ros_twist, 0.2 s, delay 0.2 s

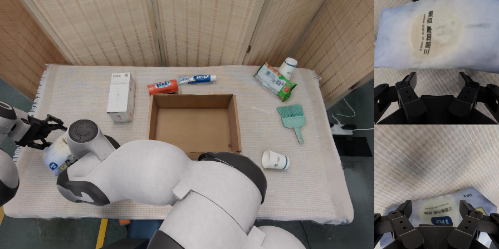R 401 365 71, 2 40 -92, -70 66 27, 76. L 485 492 67, -1 -40 -92, -79 56 -24, 68. Camera 203 -33 852, 40 0 -92, 1 -100 0

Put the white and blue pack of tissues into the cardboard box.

right_twist: {linear: {x: 0.021, y: 0.023, z: 0.000}, angular: {x: 0.00, y: 0.00, z: 0.00}}
right_gripper: {position: 0.076}
left_twist: {linear: {x: -0.020, y: -0.026, z: 0.003}, angular: {x: -0.02, y: 0.00, z: 0.01}}
left_gripper: {position: 0.068}
